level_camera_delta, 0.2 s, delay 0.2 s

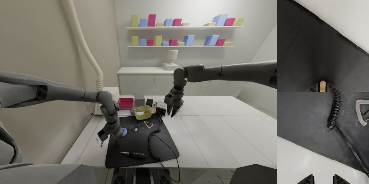R 256 467 442, 0 100 0, -53 0 85, 23. L -157 625 315, 1 100 0, -69 1 73, 7. Base. Camera 646, 0 50 86, 100 0 0

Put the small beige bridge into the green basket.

R500500500500500500499 L499494502501500500493 B500500500
